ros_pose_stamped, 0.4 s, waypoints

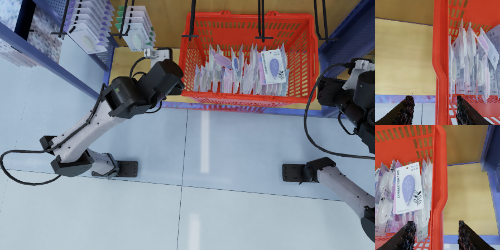R 260 -341 335, 76 9 -64, -7 -97 -21, 39. L 288 111 327, 64 -20 -74, -6 -98 21, 40. Camera -6 2 978, 20 9 -97, 2 -100 -9
right_pose: {position: {x: 0.2600, y: -0.3407, z: 0.3355}, orientation: {x: -0.903, y: 0.075, z: -0.414, w: 0.084}}
right_gripper: {position: 0.0393}
left_pose: {position: {x: 0.2879, y: 0.1109, z: 0.3267}, orientation: {x: 0.934, y: 0.007, z: 0.340, w: 0.109}}
left_gripper: {position: 0.0398}

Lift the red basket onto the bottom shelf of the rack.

right_pose: {position: {x: 0.2589, y: -0.3408, z: 0.3368}, orientation: {x: -0.902, y: 0.075, z: -0.416, w: 0.085}}
right_gripper: {position: 0.0396}
left_pose: {position: {x: 0.2882, y: 0.1090, z: 0.3246}, orientation: {x: 0.935, y: 0.004, z: 0.338, w: 0.108}}
left_gripper: {position: 0.0400}
